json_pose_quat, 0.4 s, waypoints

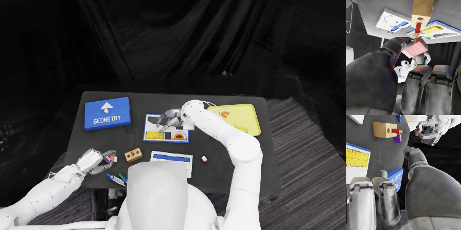R 475 31 145, -62 61 -50, -73 -21 65, 53, tips -51 -66 201, -49 -129 201, -22 -77 99, -3 -78 93, 16 -85 82. L 325 269 132, 27 -60 -75, 88 -15 44, 21, tips -46 77 196, -48 108 195, -28 75 100, -8 77 94, 9 86 86. Camera 78 -28 1154, 43 -1 -90, -1 -100 0
{"right": {"position": [0.475, 0.031, 0.145], "rotation": [0.017, 0.595, -0.627, -0.502], "gripper": 0.053, "thumb": [-0.051, -0.066, 0.201], "index": [-0.049, -0.129, 0.201], "middle": [-0.022, -0.077, 0.099], "ring": [-0.003, -0.078, 0.093], "little": [0.016, -0.085, 0.082]}, "left": {"position": [0.325, 0.269, 0.132], "rotation": [0.345, 0.757, 0.551, -0.070], "gripper": 0.021, "thumb": [-0.046, 0.077, 0.196], "index": [-0.048, 0.108, 0.195], "middle": [-0.028, 0.075, 0.100], "ring": [-0.008, 0.077, 0.094], "little": [0.009, 0.086, 0.086]}}

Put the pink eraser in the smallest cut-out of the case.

{"right": {"position": [0.431, 0.077, 0.152], "rotation": [0.046, 0.520, -0.546, -0.655], "gripper": 0.056, "thumb": [-0.051, -0.067, 0.201]}, "left": {"position": [0.361, 0.183, 0.153], "rotation": [0.506, 0.655, 0.552, -0.101], "gripper": 0.014}}
